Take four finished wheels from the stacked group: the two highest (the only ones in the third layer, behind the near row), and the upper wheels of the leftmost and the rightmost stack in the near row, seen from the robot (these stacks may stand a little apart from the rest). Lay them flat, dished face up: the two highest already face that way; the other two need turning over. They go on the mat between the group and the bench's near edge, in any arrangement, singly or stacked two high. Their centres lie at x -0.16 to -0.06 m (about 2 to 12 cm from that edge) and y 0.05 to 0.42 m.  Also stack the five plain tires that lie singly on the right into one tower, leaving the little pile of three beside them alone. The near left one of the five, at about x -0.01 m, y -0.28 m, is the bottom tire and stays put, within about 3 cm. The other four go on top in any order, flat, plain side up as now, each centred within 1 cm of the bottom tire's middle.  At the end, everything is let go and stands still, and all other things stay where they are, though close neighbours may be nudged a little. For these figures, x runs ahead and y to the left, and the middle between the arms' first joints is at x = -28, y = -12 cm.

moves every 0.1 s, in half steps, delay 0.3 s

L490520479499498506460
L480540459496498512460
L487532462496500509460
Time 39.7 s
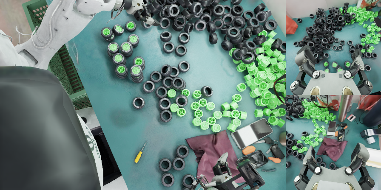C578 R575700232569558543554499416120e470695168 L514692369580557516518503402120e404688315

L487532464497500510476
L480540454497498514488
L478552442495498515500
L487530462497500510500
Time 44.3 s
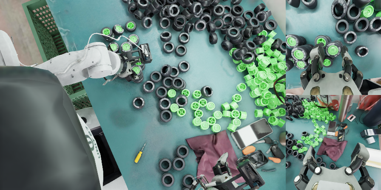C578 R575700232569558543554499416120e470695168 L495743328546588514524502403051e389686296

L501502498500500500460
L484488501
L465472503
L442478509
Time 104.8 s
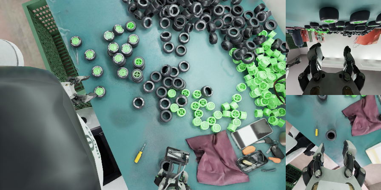C578 R523715229510594533596500472061e504656131 L451733309588537529468500595067e358645263

done
